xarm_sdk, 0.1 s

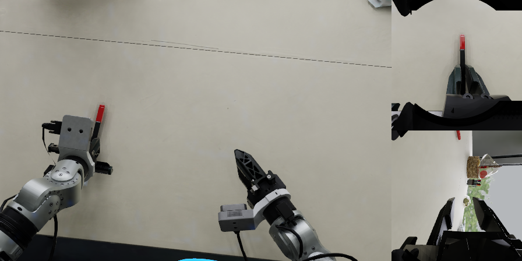R 300 -36 90, 73 62 -29, 22 19 96, 35. L 317 238 17, 69 -2 -72, -1 -100 2, 9. Camera 69 6 939, 31 5 -95, 15 -99 0
right.set_servo_cartesian([300.4, -35.7, 90.1, 106.8, -0.1, 130.1])
right.set_gripper_position(361)
left.set_servo_cartesian([316.5, 238.3, 17.0, 178.1, -44.0, 0.9])
left.set_gripper_position(94)

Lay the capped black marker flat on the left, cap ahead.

right.set_servo_cartesian([297.8, -36.9, 88.7, 105.9, 1.9, 130.1])
right.set_gripper_position(372)
left.set_servo_cartesian([314.2, 241.2, 10.9, 179.6, -43.9, -0.3])
left.set_gripper_position(329)
